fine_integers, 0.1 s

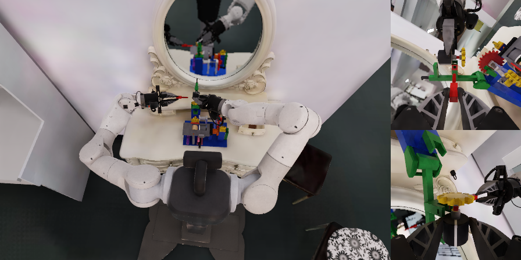R 495 35 295, 53 78 -33, -67 62 41, 35. L 500 148 268, 24 -96 -12, -52 -2 -86, 11. Camera -199 12 1242, 47 2 -88, 6 -100 1
49510,3460,29468,-5280,19598,9416,3520,49976,14760,26772,8349,-20601,19406,1132

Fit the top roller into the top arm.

49708,3562,29468,-5230,19581,9398,0,49986,14756,26776,8332,-20607,19406,0
